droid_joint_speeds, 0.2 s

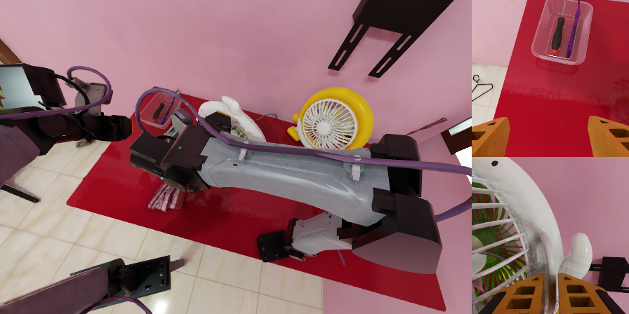R joints 58 93 73 -63 81 -5, 295 -65 257, 85 -51 -15, 11 -11 99, 7. L joints 5 82 61 -27 14 15, 392 226 171, 66 -18 -73, -27 -96 0, 59. Camera 25 -7 568, 46 -19 -87, -20 -97 10

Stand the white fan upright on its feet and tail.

[0.00, -0.03, -0.02, 0.06, -0.01, -0.05, 1.00, 0.00, 0.00, 0.00, 0.00, 0.00, 0.00, 0.36]
